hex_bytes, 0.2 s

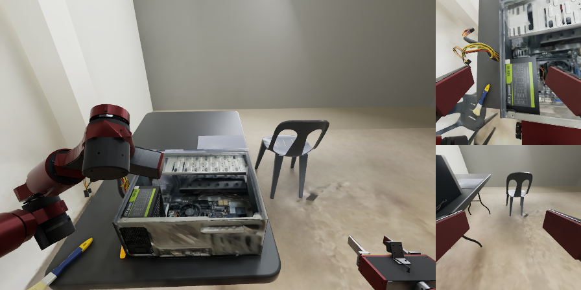R 417 533 339, -1 35 94, 100 1 1, 92. L -237 381 450, -22 83 51, 97 26 0, 92. Base. Camera 643, 0 53 85, 100 0 0

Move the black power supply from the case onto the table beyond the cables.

8008008008008008000037647FB8F98258217D2013804800800
